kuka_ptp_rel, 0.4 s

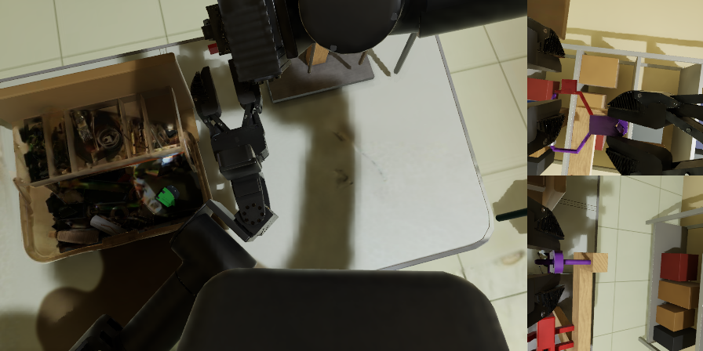R joints -120 -27 114 -113 -157 0 -70, 514 -24 265, 60 -4 -80, 3 -100 7, 26. L joints -8 20 -53 -112 15 0 57, 482 21 189, 100 3 5, 3 -99 12, 33. Camera 156 24 780, 23 -5 -97, -23 -97 0

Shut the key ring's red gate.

R: GRIP(0.3)
L: PTP_REL {A1 2.46, A2 1.26, A3 -1.60, A4 -2.52, A5 -2.05, A6 -0.24, A7 1.83}
L: GRIP(32.8)
